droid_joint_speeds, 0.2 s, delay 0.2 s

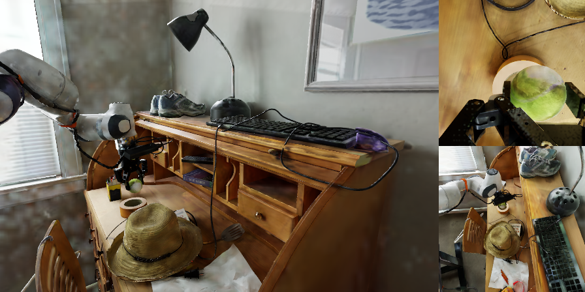R joints -3 46 26 -77 -28 123 -64, 731 189 146, 9 -4 -100, -100 -5 -9, 59. Camera 246 -654 524, 76 61 -22, 63 -78 0

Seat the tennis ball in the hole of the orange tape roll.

[0.08, 0.19, 0.00, 0.22, -0.01, -0.04, 0.01, 0.52]
